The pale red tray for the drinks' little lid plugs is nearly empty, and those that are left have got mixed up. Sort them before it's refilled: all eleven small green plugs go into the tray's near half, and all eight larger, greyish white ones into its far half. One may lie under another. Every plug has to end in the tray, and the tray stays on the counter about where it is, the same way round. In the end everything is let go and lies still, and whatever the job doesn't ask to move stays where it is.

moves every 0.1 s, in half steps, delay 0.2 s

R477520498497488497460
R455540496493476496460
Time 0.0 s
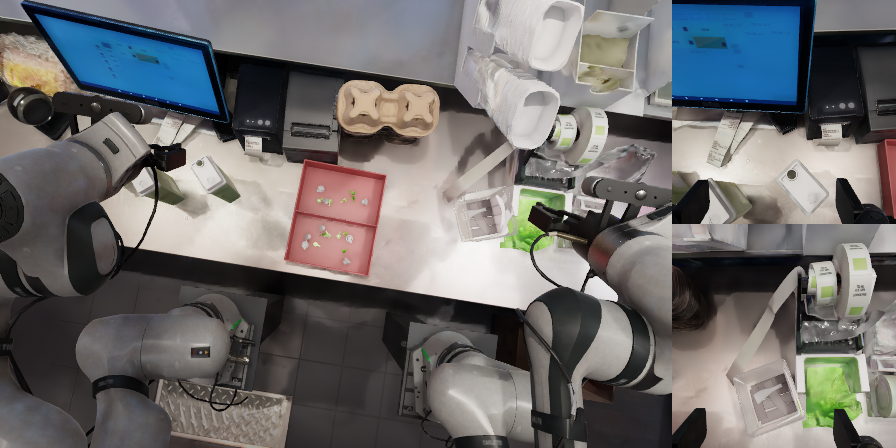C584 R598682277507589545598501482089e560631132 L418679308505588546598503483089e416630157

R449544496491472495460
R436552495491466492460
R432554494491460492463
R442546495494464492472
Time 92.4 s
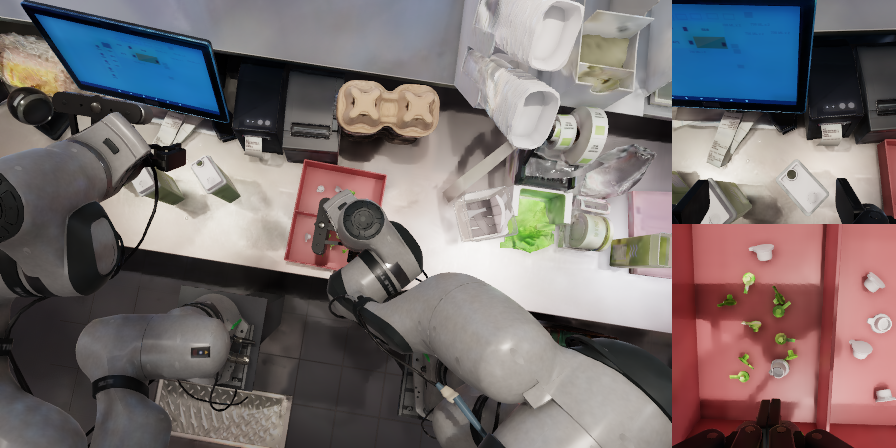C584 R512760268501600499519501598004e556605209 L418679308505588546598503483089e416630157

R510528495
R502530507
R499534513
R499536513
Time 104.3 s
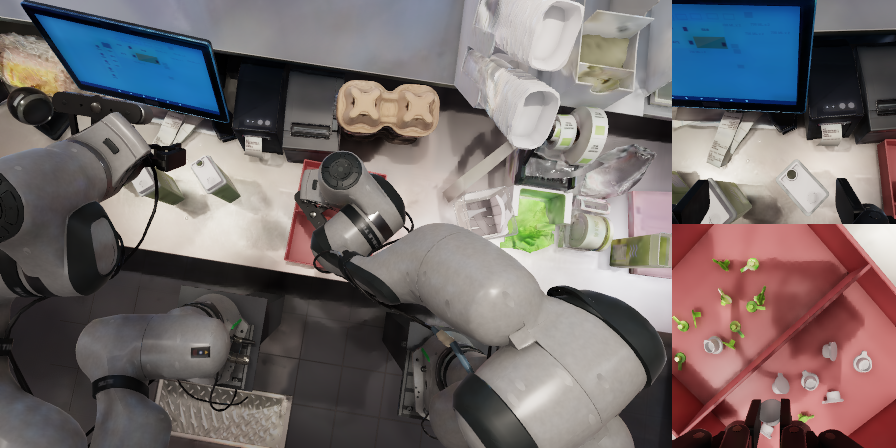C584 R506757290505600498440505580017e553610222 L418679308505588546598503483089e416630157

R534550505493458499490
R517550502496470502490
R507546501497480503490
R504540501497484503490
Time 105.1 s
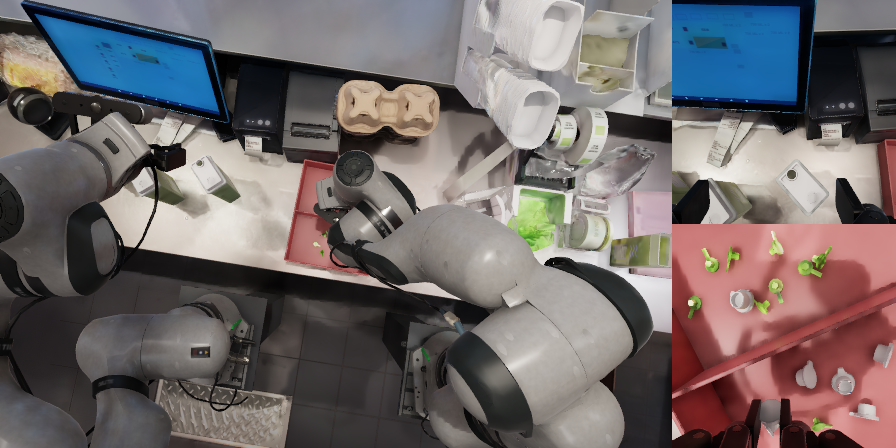C584 R514768291508600495420509560017e553614230 L418679308505588546598503483089e416630157

R503526506499490501490
R500522506499492501490
R500518506500494503490
R499512504500494503490
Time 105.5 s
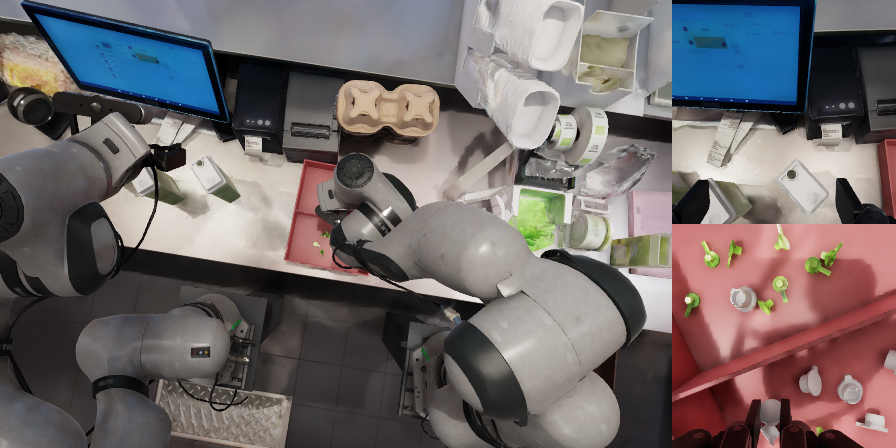C584 R514771291508600495419509557017e553615233 L418679308505588546598503483089e416630157

R499508504
R499506504
R500504503
R500504503
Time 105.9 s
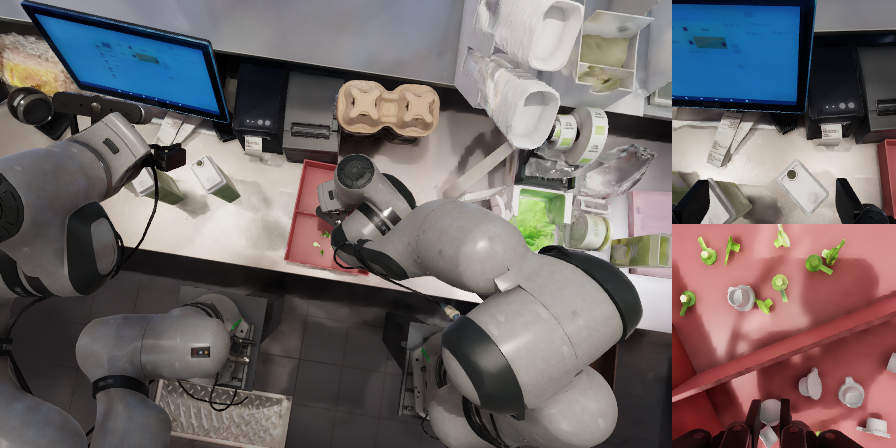C584 R514772291508600496418509557017e553616234 L418679308505588546598503483089e416630157

R500504503
R500504503
hold
hold
hold
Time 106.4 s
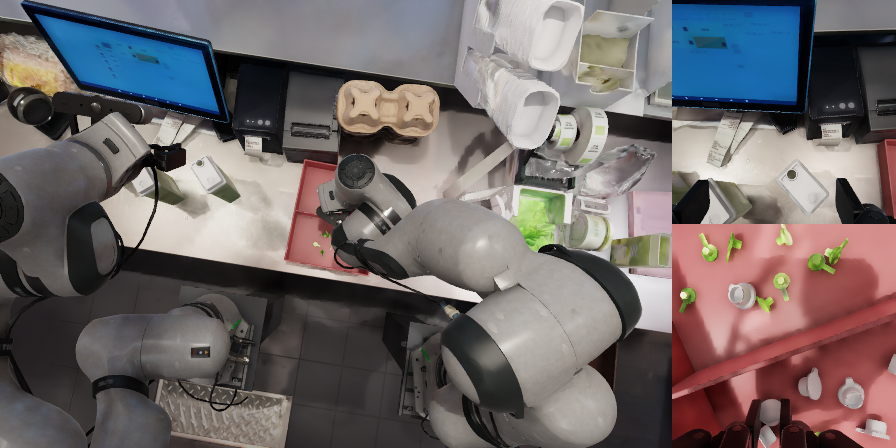C584 R514772292508600496417509555017e553616234 L418679308505588546598503483089e416630157

hold
hold
hold
R501498499499502501514
R501498499499502501509
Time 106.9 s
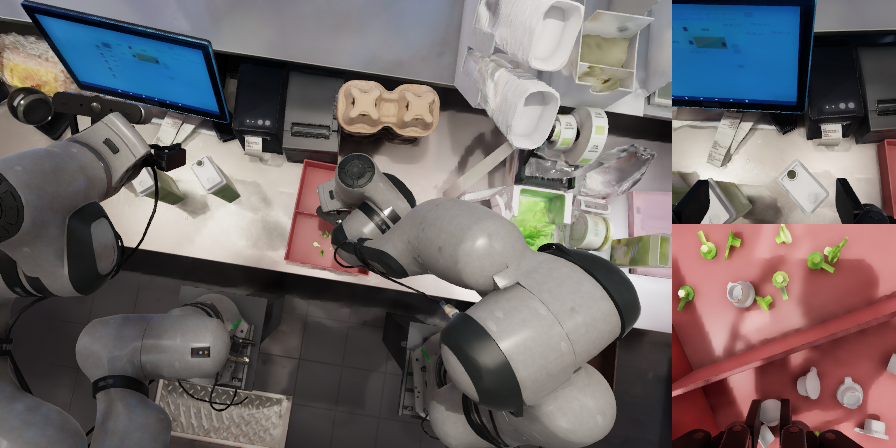C584 R514773292507600496417508555017e553616234 L418679308505588546598503483089e416630157

R499480499499502501509
R497464500
R494454503500512500500
R495448506503524500500
